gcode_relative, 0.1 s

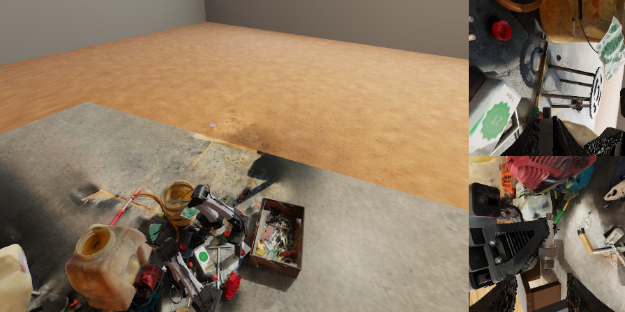R 239 -53 267, 34 85 -41, -11 -40 -91, 37. L 274 9 235, 39 -77 -51, 8 -52 85, 11. Camera -241 499 1572, 27 -72 -64, -94 -35 0

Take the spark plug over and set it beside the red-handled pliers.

T1 G91 G1 X0.2 Y0.3 Z0.2 A0.0 B0.0 C0.0 S35.8
T2 G91 G1 X-0.1 Y0.1 Z0.3 A-0.1 B-0.2 C0.0 S0.0
